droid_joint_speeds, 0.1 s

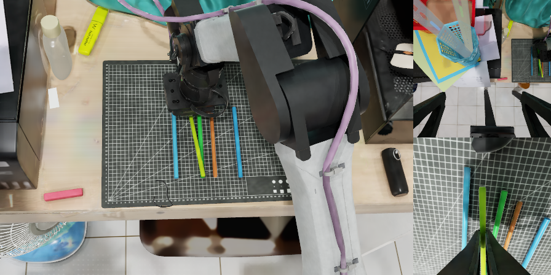R joints 19 140 85 -30 -1 11, 406 -79 42, 7 4 -100, 14 -99 -3, 6. L joints 13 74 92 -80 5 11, 272 268 452, 47 2 -88, 3 -100 -1, 90. Camera -2 -1 845, 40 -12 -91, -5 -99 11

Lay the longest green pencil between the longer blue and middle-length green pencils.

[-0.03, 0.10, -0.04, 0.11, -0.02, -0.03, 1.00, 0.00, 0.00, 0.00, 0.00, 0.00, 0.00, 0.00]
